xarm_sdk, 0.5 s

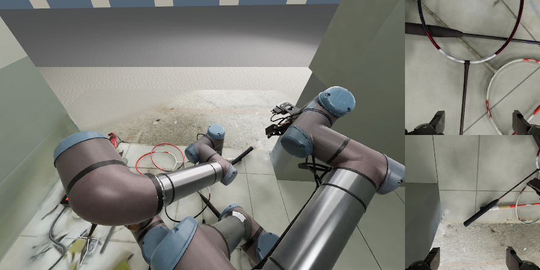R 376 -256 418, 47 2 -88, 0 100 2, 88. L 397 2 118, 5 -3 -100, 66 75 1, 87. Camera -123 56 913, 70 2 -72, 5 -100 2
right.set_servo_cartesian([375.5, -255.9, 418.2, 178.5, 27.7, 179.5])
right.set_gripper_position(850)
left.set_servo_cartesian([396.7, 1.9, 118.3, 179.3, 3.1, 138.3])
left.set_gripper_position(847)

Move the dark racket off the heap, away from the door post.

left.set_servo_cartesian([378.1, -15.8, 84.1, 179.9, 0.2, 133.5])
